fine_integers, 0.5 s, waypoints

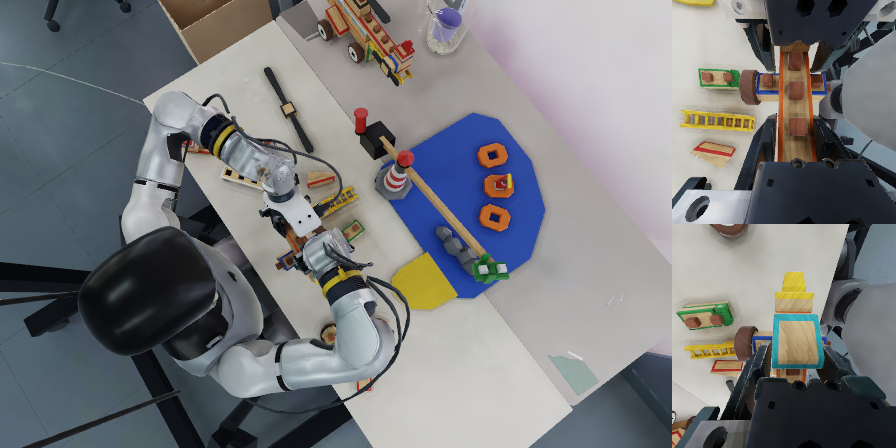R 180 -36 120, -22 20 -96, -97 5 23, 43. L 187 23 137, -22 -41 -88, -97 4 23, 31. Camera 177 -135 900, 11 15 -98, 78 -63 0
18044,-3552,12021,20988,-22571,-4627,4292,18701,2322,13722,18905,-18790,1888,3140

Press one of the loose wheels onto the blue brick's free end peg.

18454,-3951,14215,20993,-22542,-4635,4409,18675,2256,13769,18854,-18793,1909,0
